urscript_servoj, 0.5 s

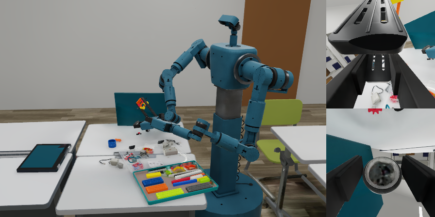R joints -33 112 129 44 -138 99 -32, 539 -233 64, 64 -70 -32, 75 67 3, 49. L joints -101 -85 107 -108 -74 44 79, 578 148 254, 51 -86 6, -77 -49 -41, 24. Camera 1036 1614 876, -32 -88 -34, -94 34 0
servoj([-0.5728, 1.9479, 2.2498, 0.7731, -2.4109, 1.7263, -0.5620]) # right
rq_move(81) # right
servoj([-1.7609, -1.4831, 1.8632, -1.8803, -1.2978, 0.7707, 1.3752]) # left
rq_move(171) # left

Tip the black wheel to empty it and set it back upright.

servoj([-0.6092, 1.9258, 2.3567, 0.7897, -2.5390, 1.7868, 0.3797]) # right
rq_move(102) # right
rq_move(255) # left
